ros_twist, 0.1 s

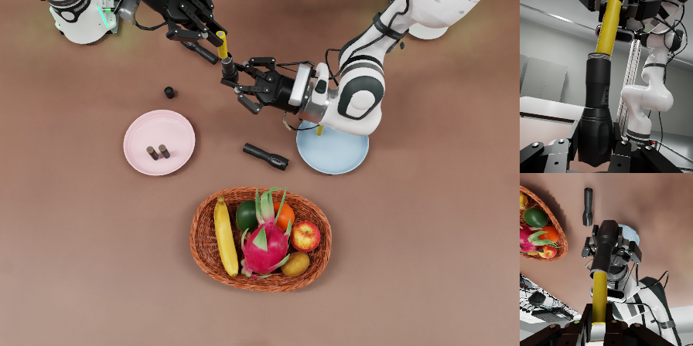R 357 -59 415, 21 67 -71, -95 30 0, 18. L 349 -48 273, -24 -94 26, -94 29 18, 38. Camera 856 33 1050, -33 -2 -94, 0 100 -2

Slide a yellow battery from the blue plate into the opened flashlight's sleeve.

right_twist: {linear: {x: -0.005, y: 0.001, z: -0.012}, angular: {x: 0.00, y: 0.00, z: 0.00}}
right_gripper: {position: 0.000}
left_twist: {linear: {x: -0.001, y: 0.000, z: 0.004}, angular: {x: 0.00, y: 0.00, z: 0.00}}
left_gripper: {position: 0.000}
